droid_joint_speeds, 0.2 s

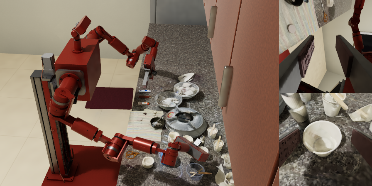R joints 159 -78 -67 -26 33 77 -73, 693 -306 54, 52 59 -62, 75 -67 0, 74. L joints -130 -74 128 -112 -85 77 -56, 359 68 193, -15 -88 -44, -8 -43 90, 30. Camera 495 -1560 1254, -8 82 -56, 99 10 0

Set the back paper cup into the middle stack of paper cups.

[0.01, -0.01, 0.00, 0.05, 0.00, -0.04, -0.02, 0.21, 0.00, 0.00, 0.00, 0.00, 0.00, 0.00, 0.00, 0.68]
